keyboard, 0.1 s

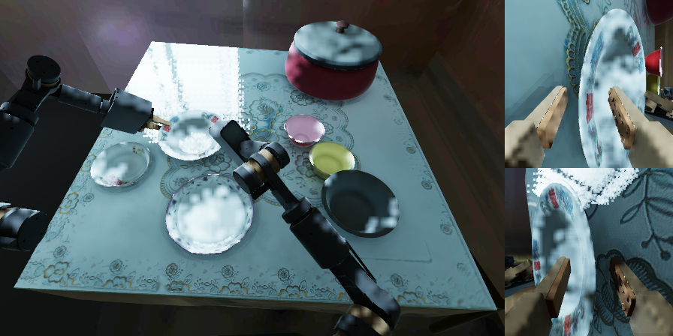R -76 517 456, -46 61 64, 60 75 -28, 30. L -256 515 521, 76 62 20, 65 -74 -17, 30. Base. Head -2 54. Camera 557, 2 81 58, 100 -2 0

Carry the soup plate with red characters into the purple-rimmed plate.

R> r1 x30 L> a1 f1 x30
